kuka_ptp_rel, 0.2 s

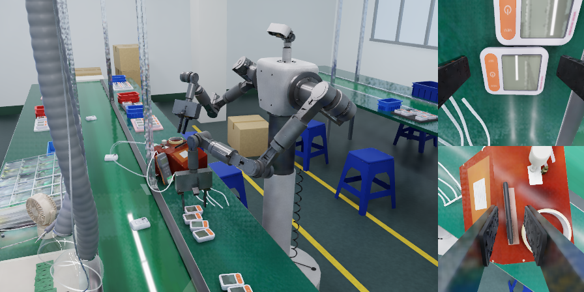R joints 128 -45 -87 -113 68 120 -7, 397 -452 241, 34 24 -91, 57 -82 0, 26. L joints -124 -103 152 -71 -25 98 -152, 486 78 49, 0 0 -100, 100 -5 0, 93. Camera 952 1674 949, -33 -88 -34, -94 35 0

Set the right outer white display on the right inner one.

R: GRIP(25.6)
L: PTP_REL {A1 0.53, A2 -2.34, A3 -0.06, A4 5.92, A5 1.64, A6 -3.83, A7 1.22}
L: GRIP(94.0)
